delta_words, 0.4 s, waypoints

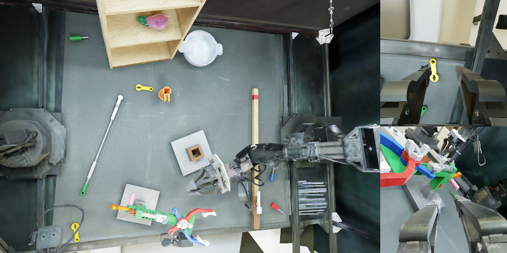R 189 710 -132, -87 10 -48, -43 -65 63, 18. L -149 760 -309, -1 100 -4, -99 -1 -12, 35. Camera 850, 25 96 7, 97 -26 0

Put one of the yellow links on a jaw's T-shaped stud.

R right 4 down 8 near 6 tipnear 1 ccw 1 tipright 1 close 1 L left 7 down 10 away 10 tipaway 2 ccw 2 tipleft 1 close 1
